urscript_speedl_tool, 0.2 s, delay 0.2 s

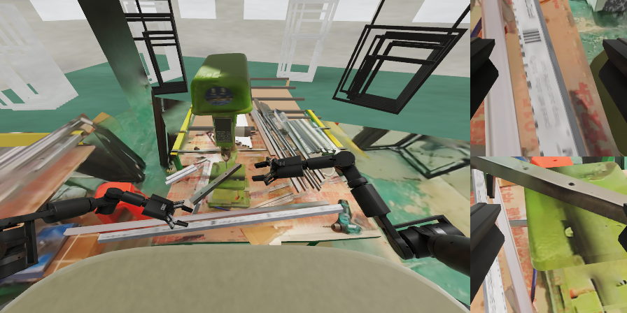R 91 531 447, -87 45 20, 22 -1 97, 64. L -226 738 330, 86 50 -10, -12 1 -99, 58. Base. Camera 870, 0 70 72, 100 0 0

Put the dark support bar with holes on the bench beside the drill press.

speedl(in_tool([0.000, 0.000, 0.000, 0.00, 0.00, 0.00]), a=5) # right
rq_move(39) # right
speedl(in_tool([0.000, 0.000, 0.000, 0.00, 0.00, 0.00]), a=5) # left
rq_move(57) # left
set_base([0.050, 0.013, -0.01])
